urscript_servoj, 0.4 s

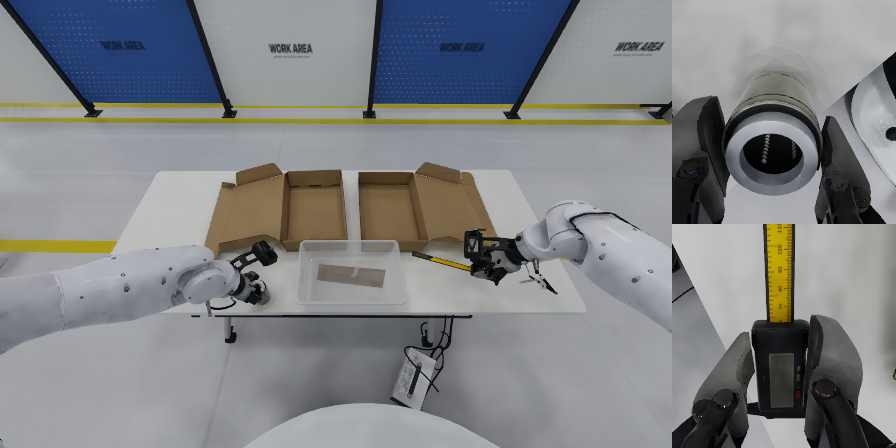R joints -12 -26 6 -80 -27 -54 47, 458 -346 116, 10 33 -94, 96 -29 0, 33. L joints -18 -36 48 -101 2 -1 -30, 415 254 64, 24 -24 -94, -72 -70 0, 56. Camera 132 30 772, 59 1 -81, 1 -100 -1
servoj([-0.2143, -0.4486, 0.0962, -1.3885, -0.4684, -0.9406, 0.8161]) # right
rq_move(184) # right
servoj([-0.3072, -0.6354, 0.8347, -1.7636, 0.0263, -0.0217, -0.5274]) # left
rq_move(135) # left

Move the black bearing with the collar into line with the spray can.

servoj([-0.3127, -0.4679, 0.1022, -1.2443, -0.6703, -0.9795, 0.5966]) # right
rq_move(255) # right
servoj([-0.3081, -0.6349, 0.8347, -1.7644, 0.0254, -0.0224, -0.5274]) # left
rq_move(223) # left
